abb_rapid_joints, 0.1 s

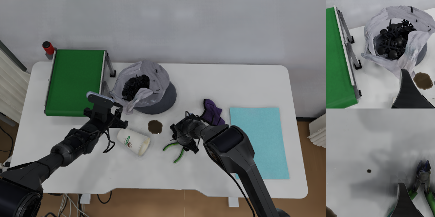R joints 35 144 -81 -3 30 85, 326 -83 13, -1 -2 -100, -74 -67 2, 36. L joints -18 93 -40 0 -10 0, 382 161 264, 70 -27 -66, -34 -94 2, 35. Camera 43 -4 1116, 37 0 -93, 0 -100 -1
T_ROB_R: MoveAbsJ [34.6,144.2,-80.7,-3.3,30.3,85.2], vmax, fine, tool0;
T_ROB_R: g_MoveTo 36.4;
T_ROB_L: MoveAbsJ [-18.1,93.0,-40.5,-0.2,-10.3,-0.3], vmax, fine, tool0;
T_ROB_L: g_MoveTo 34.9;

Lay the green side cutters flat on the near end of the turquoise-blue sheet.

T_ROB_R: MoveAbsJ [34.6,144.2,-80.7,-3.3,30.4,85.3], vmax, fine, tool0;
T_ROB_R: g_MoveTo 35.7;
T_ROB_L: g_MoveTo 35.7;
